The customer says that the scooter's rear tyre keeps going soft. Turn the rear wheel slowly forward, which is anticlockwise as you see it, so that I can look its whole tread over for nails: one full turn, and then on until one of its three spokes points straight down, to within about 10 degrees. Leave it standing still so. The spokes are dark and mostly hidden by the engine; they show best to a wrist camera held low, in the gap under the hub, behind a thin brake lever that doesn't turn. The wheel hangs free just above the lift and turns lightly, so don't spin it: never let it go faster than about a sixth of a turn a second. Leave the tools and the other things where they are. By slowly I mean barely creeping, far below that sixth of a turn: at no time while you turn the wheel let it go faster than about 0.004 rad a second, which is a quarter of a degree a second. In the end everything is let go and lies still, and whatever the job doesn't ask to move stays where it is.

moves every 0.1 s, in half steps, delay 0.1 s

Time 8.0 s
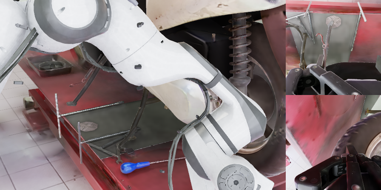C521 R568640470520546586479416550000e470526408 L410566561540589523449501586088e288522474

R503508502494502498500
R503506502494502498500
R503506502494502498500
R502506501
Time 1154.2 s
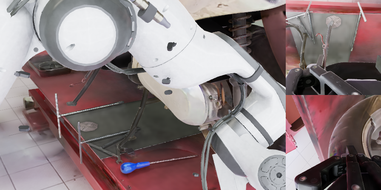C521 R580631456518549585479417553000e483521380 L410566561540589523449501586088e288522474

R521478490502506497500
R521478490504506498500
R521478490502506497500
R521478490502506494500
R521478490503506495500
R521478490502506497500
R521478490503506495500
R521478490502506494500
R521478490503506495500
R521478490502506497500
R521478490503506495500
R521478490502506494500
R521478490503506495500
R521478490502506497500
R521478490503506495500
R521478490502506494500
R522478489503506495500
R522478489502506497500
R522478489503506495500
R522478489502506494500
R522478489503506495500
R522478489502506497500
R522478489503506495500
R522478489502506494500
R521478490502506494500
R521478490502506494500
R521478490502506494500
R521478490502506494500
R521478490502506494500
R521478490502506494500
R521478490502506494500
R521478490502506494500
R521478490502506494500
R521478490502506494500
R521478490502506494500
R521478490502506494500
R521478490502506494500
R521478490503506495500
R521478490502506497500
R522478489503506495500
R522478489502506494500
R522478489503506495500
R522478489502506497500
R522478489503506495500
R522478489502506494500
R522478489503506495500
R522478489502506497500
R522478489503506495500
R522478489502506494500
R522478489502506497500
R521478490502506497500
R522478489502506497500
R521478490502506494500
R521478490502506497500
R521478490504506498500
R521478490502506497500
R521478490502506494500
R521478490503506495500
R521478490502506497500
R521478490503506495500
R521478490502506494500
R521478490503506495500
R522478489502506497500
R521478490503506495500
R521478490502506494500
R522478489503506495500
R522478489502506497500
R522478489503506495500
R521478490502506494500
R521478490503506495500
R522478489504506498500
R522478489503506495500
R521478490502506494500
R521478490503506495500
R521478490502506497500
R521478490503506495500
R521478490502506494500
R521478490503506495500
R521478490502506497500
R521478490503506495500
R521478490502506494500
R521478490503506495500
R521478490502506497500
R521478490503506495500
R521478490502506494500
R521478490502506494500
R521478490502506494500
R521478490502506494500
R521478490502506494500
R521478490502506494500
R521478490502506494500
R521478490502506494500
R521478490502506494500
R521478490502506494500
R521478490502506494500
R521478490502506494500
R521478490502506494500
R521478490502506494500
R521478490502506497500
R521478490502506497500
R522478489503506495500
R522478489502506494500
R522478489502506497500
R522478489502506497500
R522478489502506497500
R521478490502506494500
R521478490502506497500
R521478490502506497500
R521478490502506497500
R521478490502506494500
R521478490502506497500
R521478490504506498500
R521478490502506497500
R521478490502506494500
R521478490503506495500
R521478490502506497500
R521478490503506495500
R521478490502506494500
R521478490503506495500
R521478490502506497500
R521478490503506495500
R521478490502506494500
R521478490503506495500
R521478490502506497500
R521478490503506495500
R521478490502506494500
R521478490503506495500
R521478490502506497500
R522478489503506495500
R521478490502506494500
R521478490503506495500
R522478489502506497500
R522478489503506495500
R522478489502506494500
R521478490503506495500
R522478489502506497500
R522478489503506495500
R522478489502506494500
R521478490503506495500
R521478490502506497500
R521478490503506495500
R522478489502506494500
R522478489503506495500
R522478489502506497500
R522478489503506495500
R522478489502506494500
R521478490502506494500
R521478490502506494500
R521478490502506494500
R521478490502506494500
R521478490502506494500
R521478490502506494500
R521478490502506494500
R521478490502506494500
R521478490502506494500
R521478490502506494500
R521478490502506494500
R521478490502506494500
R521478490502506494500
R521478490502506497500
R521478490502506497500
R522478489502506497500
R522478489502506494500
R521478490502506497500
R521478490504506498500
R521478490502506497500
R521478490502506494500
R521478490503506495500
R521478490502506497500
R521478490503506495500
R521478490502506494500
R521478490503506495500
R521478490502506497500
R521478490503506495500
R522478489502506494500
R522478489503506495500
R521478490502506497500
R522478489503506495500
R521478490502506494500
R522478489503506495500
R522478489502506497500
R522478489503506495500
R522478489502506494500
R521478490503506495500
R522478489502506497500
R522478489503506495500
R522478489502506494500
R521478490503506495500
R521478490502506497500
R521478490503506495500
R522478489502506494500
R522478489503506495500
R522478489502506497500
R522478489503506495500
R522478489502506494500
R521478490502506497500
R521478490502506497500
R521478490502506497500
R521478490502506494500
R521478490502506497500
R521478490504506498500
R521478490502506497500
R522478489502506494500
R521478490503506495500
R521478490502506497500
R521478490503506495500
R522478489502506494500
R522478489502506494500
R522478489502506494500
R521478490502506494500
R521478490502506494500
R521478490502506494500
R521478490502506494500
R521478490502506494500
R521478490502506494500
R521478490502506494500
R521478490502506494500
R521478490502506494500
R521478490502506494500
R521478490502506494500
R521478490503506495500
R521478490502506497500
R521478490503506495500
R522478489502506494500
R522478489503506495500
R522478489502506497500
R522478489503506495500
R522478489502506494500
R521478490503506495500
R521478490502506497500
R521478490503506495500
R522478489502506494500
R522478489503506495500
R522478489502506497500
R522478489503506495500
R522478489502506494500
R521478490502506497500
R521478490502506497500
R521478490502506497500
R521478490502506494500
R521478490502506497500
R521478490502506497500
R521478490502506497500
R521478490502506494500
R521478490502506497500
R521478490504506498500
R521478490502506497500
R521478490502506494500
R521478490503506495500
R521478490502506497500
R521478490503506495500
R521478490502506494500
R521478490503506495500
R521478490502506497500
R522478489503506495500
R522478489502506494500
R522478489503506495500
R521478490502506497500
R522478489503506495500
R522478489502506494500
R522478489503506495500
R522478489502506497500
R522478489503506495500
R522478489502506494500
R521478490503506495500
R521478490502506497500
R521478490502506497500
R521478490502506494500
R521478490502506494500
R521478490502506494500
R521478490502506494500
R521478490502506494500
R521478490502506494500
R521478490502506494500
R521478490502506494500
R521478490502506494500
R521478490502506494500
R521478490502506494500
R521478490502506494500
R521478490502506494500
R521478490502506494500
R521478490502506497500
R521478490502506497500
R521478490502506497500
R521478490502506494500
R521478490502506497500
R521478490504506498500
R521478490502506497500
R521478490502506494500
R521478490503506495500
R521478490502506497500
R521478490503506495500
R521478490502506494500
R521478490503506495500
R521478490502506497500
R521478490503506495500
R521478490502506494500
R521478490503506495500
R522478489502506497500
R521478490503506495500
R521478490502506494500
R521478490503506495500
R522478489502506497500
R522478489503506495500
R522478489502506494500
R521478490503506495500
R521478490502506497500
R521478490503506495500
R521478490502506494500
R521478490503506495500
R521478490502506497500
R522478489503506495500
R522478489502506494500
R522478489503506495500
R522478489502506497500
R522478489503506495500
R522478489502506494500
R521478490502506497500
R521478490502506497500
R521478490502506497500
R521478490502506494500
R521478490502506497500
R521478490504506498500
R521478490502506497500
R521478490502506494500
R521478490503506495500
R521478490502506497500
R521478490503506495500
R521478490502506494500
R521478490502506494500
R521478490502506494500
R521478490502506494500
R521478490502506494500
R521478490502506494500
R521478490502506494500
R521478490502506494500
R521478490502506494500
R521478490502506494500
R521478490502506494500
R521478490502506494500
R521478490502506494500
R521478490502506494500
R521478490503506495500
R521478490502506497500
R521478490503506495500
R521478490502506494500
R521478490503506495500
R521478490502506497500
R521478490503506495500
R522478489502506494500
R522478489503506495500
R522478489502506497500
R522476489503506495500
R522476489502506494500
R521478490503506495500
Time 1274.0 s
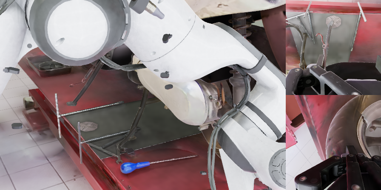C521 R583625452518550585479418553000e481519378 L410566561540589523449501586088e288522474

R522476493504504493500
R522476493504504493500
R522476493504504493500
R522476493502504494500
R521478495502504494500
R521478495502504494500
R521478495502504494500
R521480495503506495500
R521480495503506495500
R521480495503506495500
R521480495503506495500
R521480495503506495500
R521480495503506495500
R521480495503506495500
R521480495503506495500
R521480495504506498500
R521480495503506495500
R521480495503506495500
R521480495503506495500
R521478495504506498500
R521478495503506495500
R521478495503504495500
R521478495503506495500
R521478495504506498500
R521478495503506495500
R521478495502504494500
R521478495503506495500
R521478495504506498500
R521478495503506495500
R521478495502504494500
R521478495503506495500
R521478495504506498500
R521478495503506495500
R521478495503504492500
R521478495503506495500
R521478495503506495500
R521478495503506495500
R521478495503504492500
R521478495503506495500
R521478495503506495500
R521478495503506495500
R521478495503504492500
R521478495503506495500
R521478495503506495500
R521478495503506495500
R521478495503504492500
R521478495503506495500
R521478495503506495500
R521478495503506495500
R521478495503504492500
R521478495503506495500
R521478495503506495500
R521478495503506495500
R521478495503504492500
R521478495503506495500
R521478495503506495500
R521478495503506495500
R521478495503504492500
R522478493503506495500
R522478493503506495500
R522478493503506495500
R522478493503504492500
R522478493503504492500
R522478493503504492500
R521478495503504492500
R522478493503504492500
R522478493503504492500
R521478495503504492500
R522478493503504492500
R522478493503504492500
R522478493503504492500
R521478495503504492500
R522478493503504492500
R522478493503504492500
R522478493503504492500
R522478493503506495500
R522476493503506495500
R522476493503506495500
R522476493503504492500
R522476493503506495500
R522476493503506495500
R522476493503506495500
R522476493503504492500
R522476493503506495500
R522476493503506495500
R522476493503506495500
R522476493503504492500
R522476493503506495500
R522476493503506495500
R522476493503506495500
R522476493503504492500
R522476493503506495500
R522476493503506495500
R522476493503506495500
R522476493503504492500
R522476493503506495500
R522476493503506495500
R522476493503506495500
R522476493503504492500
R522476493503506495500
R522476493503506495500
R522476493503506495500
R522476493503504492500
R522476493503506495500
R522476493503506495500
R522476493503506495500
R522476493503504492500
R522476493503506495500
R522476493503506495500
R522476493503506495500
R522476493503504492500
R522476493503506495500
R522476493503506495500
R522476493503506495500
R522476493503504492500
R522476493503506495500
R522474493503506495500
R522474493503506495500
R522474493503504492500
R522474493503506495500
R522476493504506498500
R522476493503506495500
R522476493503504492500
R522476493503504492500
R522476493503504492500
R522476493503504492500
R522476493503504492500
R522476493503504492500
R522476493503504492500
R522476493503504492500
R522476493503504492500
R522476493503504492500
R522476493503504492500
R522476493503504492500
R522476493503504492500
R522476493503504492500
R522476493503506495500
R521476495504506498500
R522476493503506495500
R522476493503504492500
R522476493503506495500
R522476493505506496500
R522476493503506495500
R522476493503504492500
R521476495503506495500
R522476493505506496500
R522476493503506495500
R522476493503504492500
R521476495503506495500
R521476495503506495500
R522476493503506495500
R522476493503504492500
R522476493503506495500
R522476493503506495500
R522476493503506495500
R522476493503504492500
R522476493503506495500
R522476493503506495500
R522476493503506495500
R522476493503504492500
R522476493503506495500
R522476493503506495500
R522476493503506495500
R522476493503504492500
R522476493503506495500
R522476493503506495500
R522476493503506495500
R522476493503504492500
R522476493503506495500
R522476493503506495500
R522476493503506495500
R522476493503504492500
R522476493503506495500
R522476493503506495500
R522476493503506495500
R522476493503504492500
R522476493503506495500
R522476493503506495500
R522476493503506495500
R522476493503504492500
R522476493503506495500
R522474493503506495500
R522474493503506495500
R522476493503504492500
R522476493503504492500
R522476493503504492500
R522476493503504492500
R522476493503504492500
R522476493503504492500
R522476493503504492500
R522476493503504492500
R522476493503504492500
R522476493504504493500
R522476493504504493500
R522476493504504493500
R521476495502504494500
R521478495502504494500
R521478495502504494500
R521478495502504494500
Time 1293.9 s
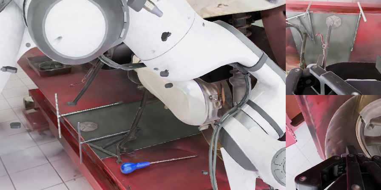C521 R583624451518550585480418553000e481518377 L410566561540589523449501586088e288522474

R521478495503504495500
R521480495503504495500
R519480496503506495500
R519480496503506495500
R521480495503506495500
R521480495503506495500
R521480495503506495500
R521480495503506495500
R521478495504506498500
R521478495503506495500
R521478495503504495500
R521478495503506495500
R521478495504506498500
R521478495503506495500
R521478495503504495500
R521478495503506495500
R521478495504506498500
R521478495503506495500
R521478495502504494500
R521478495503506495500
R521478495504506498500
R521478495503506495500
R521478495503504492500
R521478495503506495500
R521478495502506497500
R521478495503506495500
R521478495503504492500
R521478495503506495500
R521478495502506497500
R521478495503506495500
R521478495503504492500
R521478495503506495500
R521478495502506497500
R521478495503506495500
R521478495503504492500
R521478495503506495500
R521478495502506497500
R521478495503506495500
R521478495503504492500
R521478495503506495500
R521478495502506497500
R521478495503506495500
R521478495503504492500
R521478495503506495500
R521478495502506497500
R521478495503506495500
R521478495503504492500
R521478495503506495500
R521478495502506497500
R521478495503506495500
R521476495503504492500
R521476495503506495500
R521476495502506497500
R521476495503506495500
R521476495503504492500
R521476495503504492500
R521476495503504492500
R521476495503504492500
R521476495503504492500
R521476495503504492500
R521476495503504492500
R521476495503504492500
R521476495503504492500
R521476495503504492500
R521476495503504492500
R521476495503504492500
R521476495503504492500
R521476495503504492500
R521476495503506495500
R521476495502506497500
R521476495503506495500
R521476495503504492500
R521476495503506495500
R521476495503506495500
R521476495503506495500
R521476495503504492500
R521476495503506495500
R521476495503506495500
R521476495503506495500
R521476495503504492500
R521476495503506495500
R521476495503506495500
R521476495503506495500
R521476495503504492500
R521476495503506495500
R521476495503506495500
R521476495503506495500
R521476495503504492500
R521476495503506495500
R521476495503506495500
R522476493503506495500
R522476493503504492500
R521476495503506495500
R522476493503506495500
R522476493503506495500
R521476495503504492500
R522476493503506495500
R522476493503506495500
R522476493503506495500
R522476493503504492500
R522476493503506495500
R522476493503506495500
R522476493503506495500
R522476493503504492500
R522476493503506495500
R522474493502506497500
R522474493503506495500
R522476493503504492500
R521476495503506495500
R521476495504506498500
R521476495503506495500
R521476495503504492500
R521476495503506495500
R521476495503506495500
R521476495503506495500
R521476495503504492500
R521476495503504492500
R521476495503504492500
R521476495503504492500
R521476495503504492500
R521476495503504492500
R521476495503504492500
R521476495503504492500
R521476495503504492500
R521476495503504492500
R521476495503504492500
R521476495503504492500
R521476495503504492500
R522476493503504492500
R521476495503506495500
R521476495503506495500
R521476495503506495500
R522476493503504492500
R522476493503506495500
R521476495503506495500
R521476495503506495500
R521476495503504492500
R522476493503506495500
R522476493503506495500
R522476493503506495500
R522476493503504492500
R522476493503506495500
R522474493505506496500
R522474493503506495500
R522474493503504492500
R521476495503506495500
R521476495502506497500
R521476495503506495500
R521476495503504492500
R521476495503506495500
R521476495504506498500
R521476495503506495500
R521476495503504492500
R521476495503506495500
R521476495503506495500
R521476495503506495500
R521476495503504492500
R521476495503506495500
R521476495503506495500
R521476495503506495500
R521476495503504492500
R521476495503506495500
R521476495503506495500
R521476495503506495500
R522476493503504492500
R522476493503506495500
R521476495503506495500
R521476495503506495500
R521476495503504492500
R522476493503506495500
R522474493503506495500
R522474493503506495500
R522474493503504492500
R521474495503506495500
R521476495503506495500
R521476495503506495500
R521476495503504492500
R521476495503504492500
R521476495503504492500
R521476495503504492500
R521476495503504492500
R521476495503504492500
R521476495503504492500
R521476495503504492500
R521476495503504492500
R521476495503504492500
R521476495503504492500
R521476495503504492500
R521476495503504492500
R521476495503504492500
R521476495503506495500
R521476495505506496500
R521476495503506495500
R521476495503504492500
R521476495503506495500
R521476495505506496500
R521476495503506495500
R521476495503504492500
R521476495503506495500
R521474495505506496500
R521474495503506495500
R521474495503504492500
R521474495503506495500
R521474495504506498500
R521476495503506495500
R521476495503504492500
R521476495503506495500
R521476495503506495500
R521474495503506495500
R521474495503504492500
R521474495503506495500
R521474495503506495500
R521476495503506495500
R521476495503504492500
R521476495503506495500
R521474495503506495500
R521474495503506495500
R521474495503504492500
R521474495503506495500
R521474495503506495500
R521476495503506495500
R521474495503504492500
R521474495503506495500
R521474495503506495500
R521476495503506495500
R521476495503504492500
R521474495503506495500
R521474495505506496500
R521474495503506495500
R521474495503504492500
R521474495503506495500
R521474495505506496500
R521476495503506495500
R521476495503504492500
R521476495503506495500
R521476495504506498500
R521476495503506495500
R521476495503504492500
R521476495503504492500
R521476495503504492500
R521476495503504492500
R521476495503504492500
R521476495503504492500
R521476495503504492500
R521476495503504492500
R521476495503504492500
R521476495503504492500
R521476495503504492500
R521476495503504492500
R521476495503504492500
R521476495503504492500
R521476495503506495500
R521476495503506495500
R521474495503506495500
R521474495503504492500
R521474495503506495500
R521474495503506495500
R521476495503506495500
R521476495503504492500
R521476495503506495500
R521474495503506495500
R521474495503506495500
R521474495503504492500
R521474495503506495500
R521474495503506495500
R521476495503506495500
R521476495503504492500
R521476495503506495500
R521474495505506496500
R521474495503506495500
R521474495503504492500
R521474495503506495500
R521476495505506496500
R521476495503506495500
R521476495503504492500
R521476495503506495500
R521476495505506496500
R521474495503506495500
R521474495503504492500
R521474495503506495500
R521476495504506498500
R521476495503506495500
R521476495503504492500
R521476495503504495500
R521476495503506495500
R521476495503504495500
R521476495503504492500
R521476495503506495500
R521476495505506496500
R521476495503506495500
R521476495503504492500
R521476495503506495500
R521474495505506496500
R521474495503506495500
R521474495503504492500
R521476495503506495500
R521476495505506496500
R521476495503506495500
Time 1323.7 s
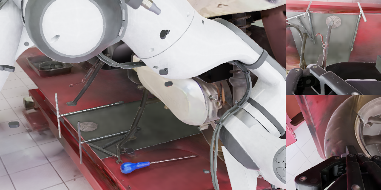C521 R584622450519550585480418553000e480518377 L410566561540589523449501586088e288522474

R521476495503504492500
R521476495503504492500
R521476495503504492500
R521476495503504492500
R521476495503504492500
R521476495503504492500
R521476495503504492500
R521476495503504492500
R521476495503504492500
R521476495503504492500
R521476495503504492500
R521476495503504492500
R521476495503504492500
R521476495503504492500
R521476495503506495500
R521476495505506496500
R521476495503506495500
R521476495503504492500
R521476495503506495500
R521474495505506496500
R521474495503506495500
R521474495503504492500
R521476495503506495500
R521476495504506498500
R521476495503506495500
R521476495503504492500
R521476495503504495500
R521476495503506495500
R521474495503504495500
R521474495503504492500
R521476495503504495500
R521476495505506496500
R521476495503506495500
R521476495503504492500
R521476495503506495500
R521476495504506498500
R521476495503506495500
R521476495503504492500
R521476495503504495500
R521476495505506496500
R521476495503504495500
R521476495503504492500
R521476495503504495500
R521476495505506496500
R521476495503506495500
R521476495503504492500
R521476495503506495500
R521476495505506496500
R521476495503506495500
R521476495503504492500
R521476495503506495500
R521476495505506496500
R521476495503506495500
R521476495503504492500
R521476495503506495500
R521476495505506496500
R521476495503506495500
R521476495503504492500
R521476495503506495500
R521476495505506496500
R521476495503506495500
R521476495503504492500
R521476495503504492500
R521476495503504492500
R521476495503504492500
R521476495503504492500
R521476495503504492500
R521476495503504492500
R521476495503504492500
R521476495503504492500
R521476495503504492500
R521476495503504492500
R521476495503504492500
R521476495503504492500
R521476495503504492500
R521476495503506495500
R521476495505506496500
R521476495503506495500
R521476495503504492500
R521476495503506495500
R521476495505506496500
R521476495503506495500
R521476495503504492500
R521476495503506495500
R521476495504506498500
R521476495503506495500
R521476495503504492500
R521476495503504495500
R521474495503506495500
R521474495503504495500
R521476495503504492500
R521476495503504495500
R521476495505506496500
R521476495503506495500
R521476495503504492500
R521476495503506495500
R521476495505506496500
R521476495503506495500
R521476495503504492500
R521476495503506495500
R521476495505506496500
R521476495503506495500
R521476495503504492500
R521476495503506495500
R521476495505506496500
R521476495503506495500
R521476495503504492500
R521476495503506495500
R521476495505506496500
R521476495503506495500
R521476495503504492500
R521476495503506495500
R521474495505506496500
R521474495503506495500
R521474495503504492500
R521476495503506495500
R521476495504506498500
R521476495503506495500
R521476495503504492500
R521476495503504495500
R521476495503506495500
R521476495503504495500
R521476495503504492500
R521476495503504492500
R521476495503504492500
R521476495503504492500
R521476495503504492500
R521476495503504492500
R521476495503504492500
R521476495503504492500
R521476495503504492500
R521476495503504492500
R521476495503504492500
R521476495503504492500
R521476495503504492500
R521476495503504492500
R521476495503506495500
R521476495505506496500
R521476495503506495500
R521476495503504492500
R521476495503506495500
R521476495505506496500
R521476495503506495500
R521476495503504492500
R521476495503506495500
R521476495505506496500
R521474495503506495500
R521476495503504492500
R521476495503506495500
R521474495505506496500
R521474495503506495500
R521474495503504492500
R521474495503506495500
R521476495504506498500
R521476495503506495500
R521476495503504492500
R521476495503504495500
R521476495503506495500
R521476495503504495500
R521476495503504492500
R521476495503504495500
R521476495505506496500
R521476495503504495500
R521476495503504492500
R519476496503504495500
R521476495505506496500
R521476495503506495500
R521476495503504492500
R521476495503506495500
R521476495504506498500
R521476495503506495500
R521476495503504492500
R521476495503504495500
R521476495503506495500
R521476495503504495500
R521476495503504492500
R521476495503504495500
R519476496503506495500
R519476496503504495500
R521476495503504492500
R521476495503504495500
R521476495505506496500
R519476496503504495500
R519476496503504492500
R519476496503504492500
R519476496503504492500
R519476496503504492500
R519476496503504492500
R519476496503504492500
R519476496503504492500
R519476496503504492500
R519476496503504492500
R519476496503504492500
R519476496503504492500
R519476496503504492500
R519476496503504492500
R519476496503504492500
R519476496503506495500
R519476496505506496500
R519476496503506495500
R519476496503504492500
R519476496503506495500
R519476496505506496500
R519476496503506495500
R519476496503504492500
R519476496503506495500
R519476496505506496500
R521476495503506495500
R521476495503504492500
R521476495503506495500
R521476495505506496500
R521476495503506495500
R519476496503504492500
R521476495503506495500
R521476495505506496500
R521476495503506495500
R521476495503504492500
R521476495503506495500
R521476495505506496500
R521476495503504495500
R521476495503504492500
R521476495503504495500
R521476495504506498500
R519476496503506495500
R519476496503504492500
R519476496503504495500
R519476496503506495500
R521476495503504495500
R521476495503504492500
R521476495503504495500
R519476496505506496500
R519476496503504495500
R519476496503504492500
R519476496503506495500
R519476496505506496500
R519476496503504495500
R521476495503504492500
R521476495503506495500
R519476496505506496500
R519476496503506495500
R519476496503504492500
R521476495503506495500
R521476495505506496500
R521476495503506495500
R521476495503504492500
R521476495503504492500
R521476495503504492500
R521476495503504492500
R521476495503504492500
R521476495503504492500
R519476496503504492500
R521476495503504492500
R521476495503504492500
R521476495503504492500
R519476496503504492500
R519476496503504492500
R519476496503504492500
R521476495503504492500
R519476496503506495500
R519476496504506498500
R521476495503506495500
R521476495503504492500
R521476495503504495500
R521476495503506495500
R519476496503504495500
R519476496503504492500
R519476496503504495500
R519476496505506496500
R521476495503504495500
R521476495503504492500
R521476495503504495500
R521476495505506496500
R519476496503506495500
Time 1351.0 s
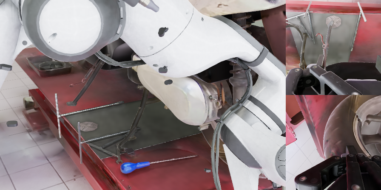C521 R584621450519550585480418553000e480517376 L410566561540589523449501586088e288522474

R519476496503504492500
R519476496503506495500
R519476496505506496500
R519476496503506495500
R519476496503504492500
R519476496503506495500
R519476496505506496500
R519476496503506495500
R521476495503504492500
R521476495503506495500
R521476495505506496500
R521476495503506495500
R519474496503504492500
R519474496503506495500
R521474495505506496500
R521476495503506495500
R521476495503504492500
R521476495503506495500
R519476496504506498500
R521476495503506495500
R521476495503504492500
R521476495503504495500
R521474495503506495500
R521474495503504495500
R519476496503504492500
R519476496503504495500
R519476496505506496500
R519476496503506495500
R519476496503504492500
R519476496503506495500
R519476496505506496500
R519476496503506495500
R519476496503504492500
R519476496503504492500
R519476496503504492500
R519476496503504492500
R519476496503504492500
R519476496503504492500
R519476496503504492500
R519476496503504492500
R519476496503504492500
R519476496503504492500
R519476496503504492500
R519476496503504492500
R519476496503504492500
R519476496503504492500
R519476496503506495500
R519476496505506496500
R519476496503506495500
R519476496503504492500
R519476496503506495500
R519476496505506496500
R519476496503506495500
R519476496503504492500
R519474496503506495500
R519474496505506496500
R521474495503506495500
R521474495503504492500
R521474495503506495500
R519474496504506498500
R519476496503506495500
R519476496504504493500
R519476496503504495500
R519476496505506496500
R519476496503504495500
R519476496503504492500
R519476496503504495500
R519476496505506496500
R519476496503504495500
R519474496503504492500
R519474496503504495500
R519474496505506496500
R519476496503504495500
R519476496504504493500
R519476496503504495500
R519476496505506496500
R519476496503504495500
R519476496504504493500
R519476496503504495500
R519476496505506496500
R519476496503504495500
R519476496504504493500
R519476496503504495500
R519476496505506496500
R519476496503504495500
R519474496504504493500
R519474496503504495500
R519476496505506496500
R519476496503506495500
R519476496504504493500
R519476496503506495500
R519476496504506498500
R519476496503506495500
R519476496503504492500
R519476496503504492500
R519476496503504492500
R519476496503504492500
R519476496503504492500
R519476496503504492500
R519476496503504492500
R519476496503504492500
R519476496503504492500
R519476496503504492500
R519476496503504492500
R519476496503504492500
R519476496503504492500
R519476496503504492500
R519476496503504495500
R519476496505506496500
R519476496503504495500
R519476496503504492500
R519476496503504495500
R519476496505506496500
R519476496503504495500
R519476496503504492500
R519474496503504495500
R519474496505506496500
R519474496503504495500
R519476496503504492500
R519476496503504495500
R519476496504506498500
R519476496503506495500
R519476496503504492500
R519476496503504495500
R519476496505506496500
R519476496503504495500
R519476496503504492500
R519476496503504495500
R519476496505506496500
R519476496503504495500
R519476496503504492500
R519476496503504495500
R519476496505506496500
R519476496503504495500
R519476496503504492500
R519476496503504495500
R519476496505506496500
R519476496503504495500
R519474496503504492500
R519474496503504495500
R519476496505506496500
R519476496503504495500
R519476496504504493500
R519476496503506495500
R519476496505506496500
R519476496503506495500
R519476496504504493500
R519476496503506495500
R519476496505506496500
R519476496503506495500
R519476496504504493500
R519476496503506495500
R519476496505506496500
R519476496503506495500
R519476496504504493500
R519476496504504493500
R519476496504504493500
R519476496504504493500
R519476496504504493500
R519476496504504493500
R519476496504504493500
R519476496504504493500
R519476496504504493500
R519476496504504493500
R519476496503504492500
R519476496503504492500
R519476496503504492500
R519476496503504492500
R519476496503506495500
R519476496504506498500
R519476496503506495500
R519476496503504492500
R519476496503504495500
R519476496505506496500
R519476496503504495500
R519476496503504492500
R519476496503504495500
R519476496505506496500
R519476496503504495500
R519476496503504492500
R519476496503504495500
R519476496505506496500
R519476496503504495500
R519476496503504492500
R519476496503504495500
R519476496505506496500
R519476496503504495500
R519476496503504492500
R519476496503504495500
R519476496505506496500
R519476496503504495500
R519476496503504492500
R519474496503504495500
R519474496505506496500
R519476496503504495500
R519476496503504492500
R519476496503506495500
R519476496504506498500
R519476496503506495500
R519476496503504492500
R519476496503504495500
R519476496503506495500
R519476496503504495500
R519476496503504492500
R519476496503504495500
R519476496505506496500
R519476496503504495500
R519476496503504492500
R519476496503504495500
R519476496505506496500
R519476496503504495500
R519476496503504492500
R519476496503504495500
R519476496505506496500
R519476496503504495500
R519476496503504492500
R519476496503504492500
R519476496503504492500
R519476496503504492500
R519476496503504492500
R519476496503504492500
R519476496503504492500
R519476496503504492500
R519476496503504492500
R519476496503504492500
R519476496503504492500
R519476496503504492500
R519476496503504492500
R519476496503504492500
R519476496503504495500
R519476496505506496500
R519476496503504495500
R519476496503504492500
R519474496503504495500
R519476496504506498500
R519476496503504495500
R519476496503504492500
R519476496503504495500
R519476496505506496500
R519476496503504495500
R519476496503504492500
R519476496503504495500
R519476496505506496500
R519476496503504495500
R519476496503504492500
R519476496503504495500
R519476496505506496500
R519476496503504495500
R519476496503504492500
R519476496503504495500
R519476496505506496500
R519476496503504495500
R519476496503504492500
R519476496503504495500
R519476496505506496500
R519476496503504495500
R519476496504504493500
R519476496503504495500
R519476496505506496500
R519474496503504495500
R519474496504504493500
R519474496503504495500
R519476496504506498500
R519476496503506495500
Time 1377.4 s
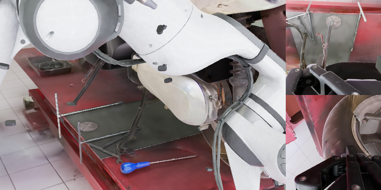C521 R585619449519550585480418553000e479517376 L410566561540589523449501586088e288522474

R519476496504504493500
R519476496503504495500
R519476496505506496500
R519476496503504495500
R519476496503504492500
R519476496503504495500
R519476496505506496500
R519476496503504495500
R519476496503504492500
R519476496503504495500
R519476496505506496500
R519476496503504495500
R519476496503504492500
R519476496503504492500
R519476496503504492500
R519476496503504492500
R519476496503504492500
R519476496503504492500
R519476496503504492500
R519476496503504492500
R519476496503504492500
R519476496503504492500
R519476496503504492500
R519476496503504492500
R519476496503504492500
R519476496503504492500
R519476496503504495500
R519476496505506496500
R519476496503504495500
R519476496504504493500
R519476496503504495500
R519476496505506496500
R519476496503504495500
R519476496504504493500
R519476496503504495500
R519476496504506498500
R519476496503504495500
R519476496503504492500
R519476496503504495500
R519476496505506496500
R519476496503504495500
R519476496503504492500
R519476496503504495500
R519476496505506496500
R519476496503504495500
R519476496503504492500
R519476496503504495500
R519476496505506496500
R519476496503504495500
R519476496503504492500
R519476496503504495500
R519476496505506496500
R519476496503504495500
R519476496504504493500
R519476496503504495500
R519476496505506496500
R519476496503504495500
R519476496504504493500
R519476496503504495500
R519476496504506498500
R519476496503504495500
R519476496503504492500
R519476496503504495500
R519476496505506496500
R519476496503504495500
R519476496503504492500
R519476496503504495500
R519476496505506496500
R519476496503504495500
R518476498503504492500
R519476496503504495500
R519476496505506496500
R519476496503504495500
R519476496503504492500
R519476496503504492500
R518476498504504493500
R518476498504504493500
R519476496504504493500
R519476496504504493500
R518476498504504493500
R518476498504504493500
R518476498504504493500
R518476498504504493500
R518476498504504493500
R518476498504504493500
R518476498504504493500
R518476498503504492500
R518476498503504495500
R518476498504506498500
R518476498503504495500
R519476496503504492500
R519476496503504495500
R519476496505506496500
R518476498503504495500
R518476498503504492500
R518476498503504495500
R518476498505506496500
R519476496503504495500
R519476496503504492500
R519476496503504495500
R519476496505506496500
R518476498503504495500
R518476498503504492500
R518476498503504495500
R518476498505506496500
R519476496503504495500
R519476496503504492500
R519476496503504495500
R519476496505506496500
R519476496503504495500
R518476498503504492500
R518476498503504495500
R519476496505506496500
R519476496503504495500
R519476496504504493500
R519476496503504495500
R519476496505506496500
R518476498503504495500
R518476498503504492500
R519476496503504495500
R519476496505506496500
R519476496503504495500
R519476496504504493500
R519476496503504495500
R519476496504506498500
R519476496503504495500
R518476498503504492500
R518476498503504495500
R518476498505506496500
R518476498503504495500
R519476496503504492500
R519476496503504495500
R519476496505506496500
R519476496503504495500
R518476498503504492500
R518476498503504492500
R518476498503504492500
R518476498503504492500
R518476498503504492500
R518476498503504492500
R518476498503504492500
R518476498503504492500
R518476498503504492500
R518476498503504492500
R518476498503504492500
R518476498503504492500
R518476498503504492500
R518476498503504492500
R518476498503504495500
R518476498505506496500
R518476498503504495500
R518476498503504492500
R518476498503504495500
R519476496505506496500
R519476496503504495500
R519476496503504492500
R519476496503504495500
R518476498505506496500
R518476498503504495500
R518476498504504493500
R518476498503504495500
R519476496505506496500
R519476496503504495500
R519476496504504493500
R519476496503504495500
R518476498505506496500
R518476498503504495500
R518476498503504492500
R519476496503504495500
R519476496504506498500
R519476496503504495500
R518476498503504492500
R518476498503504495500
R518476498505506496500
R518476498503504495500
R518476498503504492500
R518476498503504495500
R519476496505506496500
R519476496503504495500
R519476496503504492500
R519476496503504495500
R519476496505506496500
R518476498503504495500
R518476498503504492500
R518476498503504495500
R518476498505506496500
R518476498503504495500
R519476496503504492500
R519476496503504495500
R519476496505506496500
R518476498503504495500
R518476498504504493500
R518476498503504495500
R518476498505506496500
R518476498503504495500
R519474496504504493500
R519474496504504493500
R519476496504504493500
R518476498503504492500
R518476498502504494500
R518476498502504494500
R518476498502504494500
R518478498503504495500
R518478498503504495500
R518478498503504495500
R518478498503504495500
R518478498503504495500
R518478498503504495500
R518478498503504495500
R518478498503504495500
R518478498503506495500
R518478498504506498500
R518478498503506495500
R518478498503504495500
R518478498503506495500
R518478498504506498500
R518478498503506495500
R518478498503504495500
R518478498503506495500
R518478498504506498500
R518478498503506495500
R518478498504504493500
R518478498503504495500
R518478498505506496500
R518478498503504495500
R518478498503504492500
R518478498503504495500
R518478498505506496500
R518478498503504495500
R518478498503504492500
R518478498503504495500
R518476498505506496500
R518476498503504495500
R518476498503504492500
R518476498503504495500
R518476498505506496500
R518476498503504495500
R518476498503504492500
R518476498503504495500
R518476498505506496500
R518476498503504495500
R518476498503504492500
R518476498503504495500
R518476498505506496500
R518476498503504495500
R518476498503504492500
R518476498503504495500
R518476498505506496500
R518476498503504495500
R518476498504504493500
R518476498503504495500
R518476498505506496500
R518476498503504495500
R518476498504504493500
R518476498503504495500
R518476498505506496500
R518476498503504495500
R518476498504504493500
R518476498504504493500
R518476498504504493500
R518476498504504493500
R518476498504504493500
R518476498504504493500
R518476498504504493500
R518476498504504493500
R518476498504504493500
R518476498504504493500
R518476498504504493500
R518476498504504493500
R518476498504504493500
R518476498504504493500
R518476498503504495500
R518476498505506496500
R518476498503504495500
R518476498504504493500
R518476498503504495500
R518476498505506496500
R518476498503504495500
R518476498504504493500
R518476498503504495500
R518476498505506496500
R518476498503504495500
R518474498504504493500
R518474498503504495500
R518474498504506498500
R518476498503504495500
R518476498504504493500
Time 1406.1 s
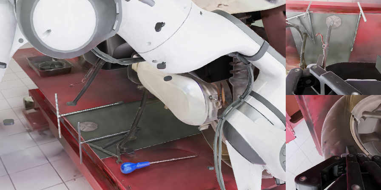C521 R585617448519550585480418553000e479516376 L410566561540589523449501586088e288522474

R518476498503504495500
R518476498505506496500
R518476498503504495500
R518476498503504492500
R518476498503504495500
R518476498505506496500
R518476498503504495500
R518476498503504492500
R518476498503504495500
R518476498505506496500
R518476498503504495500
R518476498503504492500
R518476498503504495500
R518476498505506496500
R518476498503504495500
R518474498503504492500
R518474498503504495500
R518476498505506496500
R518476498503504495500
R518476498504504493500
R518476498503504495500
R518476498505506496500
R518476498503504495500
R518476498504504493500
R518476498503504495500
R518476498505506496500
R518476498503504495500
R518476498504504493500
R518476498503504495500
R518476498505506496500
R518476498503504495500
R518476498504504493500
R518476498504504493500
R518474498504504493500
R518474498504504493500
R518476498504504493500
R518476498504504493500
R518476498504504493500
R518476498504504493500
R518476498504504493500
R518476498504504493500
R518476498504504493500
R518476498504504493500
R518476498504504493500
R518476498504504493500
R518476498503504495500
R518476498504506498500
R518476498503504495500
R518476498504504493500
R518476498503504495500
R518476498505506496500
R518476498503504495500
R518476498503504492500
R518476498503504495500
R518476498505506496500
R518474498503504495500
R518474498503504492500
R518474498503504495500
R518476498505506496500
R518476498503504495500
R518476498504504493500
R518476498503506495500
R518476498504506498500
R518476498503506495500
R518476498504504493500
R518476498503504495500
R518476498505506496500
R518476498503504495500
R518476498504504493500
R518476498503504495500
R518476498505506496500
R518476498503504495500
R518476498504504493500
R518476498503504495500
R518476498505506496500
R518476498503504495500
R518476498504504493500
R518476498503504495500
R518476498505506496500
R518476498503504495500
R518474498504504493500
R518474498503504495500
R518474498505506496500
R518476498503504495500
R518476498504504493500
R518476498503504495500
R518476498505506496500
R518476498503504495500
R518476498504504493500
R518476498503504495500
R518476498505506496500
R518476498503504495500
R518474498504504493500
R518476498504504493500
R518476498504504493500
R518476498504504493500
R518476498504504493500
R518476498504504493500
R518476498504504493500
R518476498504504493500
R518476498504504493500
R518476498504504493500
R518476498504504493500
R518476498504504493500
R518476498504504493500
R518476498504504493500
R518476498503504495500
R518476498504506498500
R518476498503504495500
R518476498504504493500
R518476498503504495500
R518476498505506496500
R518476498503504495500
R518476498503504492500
R518474498503504495500
R518474498505506496500
R518476498503504495500
R518476498504504493500
R518476498503504495500
R518476498505506496500
R518476498503504495500
R518476498504504493500
R518476498503504495500
R518476498505506496500
R518476498503504495500
R518476498504504493500
R518474498503504495500
R518474498505506496500
R518474498503504495500
R518476498504504493500
R518476498503504495500
R518476498504506498500
R518476498503504495500
R518476498504504493500
R518476498503504495500
R518476498505506496500
R518476498503504495500
R518476498503504492500
R518476498503504495500
R518476498505506496500
R518476498503504495500
R518476498503504492500
R518476498503504495500
R518476498505506496500
R518476498503504495500
R518476498504504493500
R518476498503504495500
R518476498505506496500
R518476498503504495500
R518476498504504493500
R518476498503504495500
R518474498505506496500
R518474498503504495500
R518474498504504493500
R518474498504504493500
R518476498504504493500
R518476498504504493500
R518476498504504493500
R518476498504504493500
R518476498504504493500
R518476498504504493500
R518476498504504493500
R518476498504504493500
R518476498504504493500
R518476498504504493500
R518476498504504493500
R518476498504504493500
R518476498503504495500
R518476498504506498500
R518476498503504495500
R518476498503504492500
R518476498503504495500
R518476498505506496500
R518476498503504495500
R518476498503504492500
R518476498503504495500
R518476498505506496500
R518476498503504495500
R518476498503504492500
R518476498503504495500
R518476498505506496500
R518476498503504495500
R518476498504504493500
R518476498503504495500
R518476498504506498500
R518476498503504495500
R518476498503504492500
R518476498503504495500
R518476498505506496500
R518476498503504495500
R518476498503504492500
R518476498503504495500
R518476498505506496500
R518476498503504495500
R518476498503504492500
R518476498503504495500
R518476498505506496500
R518476498503504495500
R518476498503504492500
R518476498503504495500
R518476498505506496500
R518476498503504495500
R518476498504504493500
R518476498503504495500
R518476498505506496500
R518476498503504495500
R518476498504504493500
R518476498503504495500
R518476498505506496500
R518476498503504495500
R518476498504504493500
R518476498503504495500
R518476498505506496500
R518476498503504495500
R518476498504504493500
R518476498504504493500
R518476498504504493500
R518476498504504493500
R518476498504504493500
R518476498504504493500
R518476498504504493500
R518476498504504493500
R518476498504504493500
R518476498504504493500
R518476498504504493500
R518476498504504493500
R518476498504504493500
R518476498504504493500
R518476498503504495500
R518476498505506496500
R518476498503504495500
R518476498504504493500
R518476498503504495500
R518474498505506496500
R518474498503504495500
R518476498504504493500
R518476498503504495500
R518476498504506498500
R518476498503504495500
R518476498504504493500
R518476498503504495500
R518476498505506496500
R518476498503504495500
R518476498503504492500
R518476498503504495500
R518476498505506496500
R518476498503504495500
R518476498504504493500
R518476498503504495500
R518476498505506496500
R518476498503504495500
R518476498504504493500
R518476498503504495500
R518476498505506496500
R518474498503504495500
R518474498504504493500
R518474498503504495500
R518476498504506498500
